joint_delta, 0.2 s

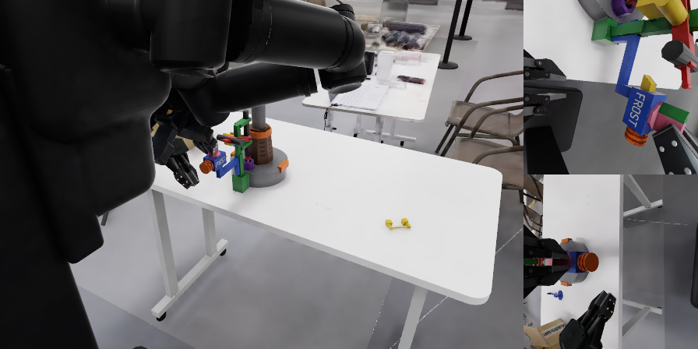R joints -78 -19 119 -133 65 30 93, 277 26 192, 54 3 -84, -8 100 -1, 10. L joints 108 124 55 -100 54 -1 -26, 288 118 58, -10 -73 -67, -96 -11 26, 20. Camera -345 -555 631, 70 48 -52, 56 -83 -1

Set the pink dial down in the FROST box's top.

R500499502500500500497515 L500500500500500500500499
